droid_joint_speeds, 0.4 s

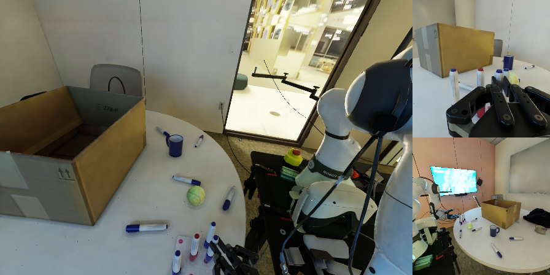R joints 60 57 11 -105 -74 73 -16, 386 313 111, 72 -70 5, -70 -72 0, 17. Camera 445 532 553, 4 -85 -53, -98 -13 14

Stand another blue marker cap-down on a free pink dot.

[-0.01, 0.02, 0.01, 0.02, -0.01, -0.02, -0.02, 1.00]
